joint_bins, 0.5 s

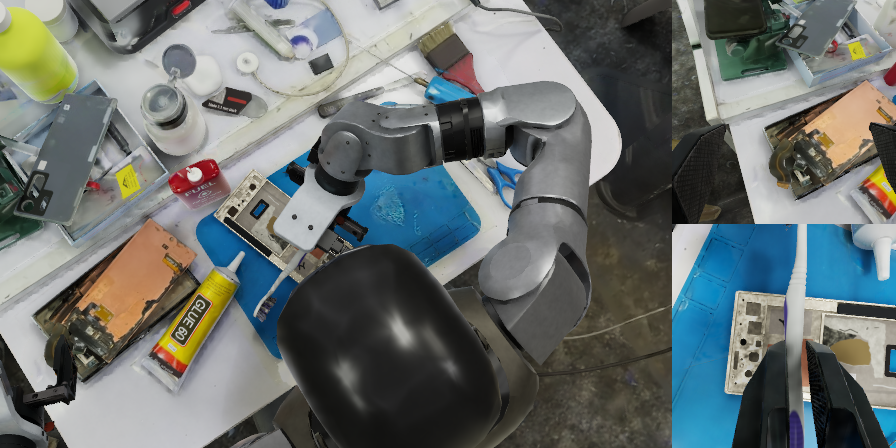R joints -55 -51 61 -19 18 30 59, 187 -22 52, -23 52 -82, 92 40 0, 9. L joints 0 48 51 -39 -2 80 -79, 233 285 174, 76 -29 -59, -34 -94 2, 82. Camera 36 41 1007, 15 -10 -98, -55 -83 0

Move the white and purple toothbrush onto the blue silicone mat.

193 45 109 69 141 104 90 0 128 128 128 128 128 128 128 255
